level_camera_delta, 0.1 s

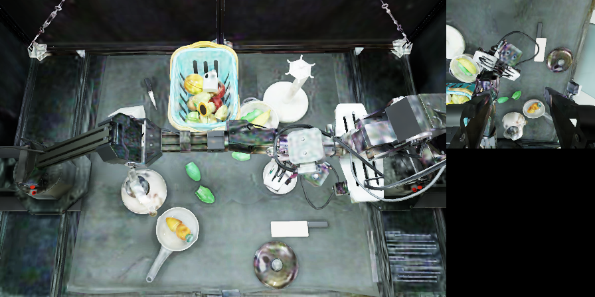R 202 556 144, -9 100 0, 5 0 -100, 61. L 193 848 207, 41 90 -14, 53 -11 84, 35. Camera 910, 1 95 31, 100 -1 0

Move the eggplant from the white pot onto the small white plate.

L495526492500502504466
